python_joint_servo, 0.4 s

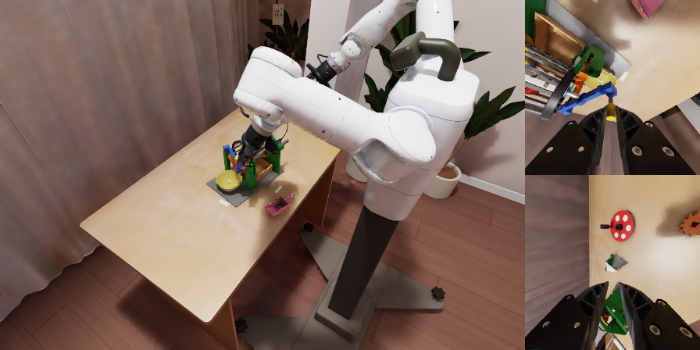R joints 59 -53 -108 -103 -139 26 4, 469 -319 221, 56 36 -75, -76 -14 -64, 17. L joints -30 -65 47 -110 4 22 -58, 463 148 183, 44 25 -86, -48 88 1, 14. Camera -54 745 856, 41 -59 -69, -82 -57 0
right.servo_j([1.024, -0.933, -1.887, -1.806, -2.428, 0.455, 0.073])
right.gripper.move(0.017)
left.servo_j([-0.518, -1.133, 0.813, -1.924, 0.069, 0.379, -1.016])
left.gripper.move(0.014)

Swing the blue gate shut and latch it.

left.servo_j([-0.506, -1.163, 0.791, -1.923, 0.045, 0.419, -1.037])
left.gripper.move(0.000)
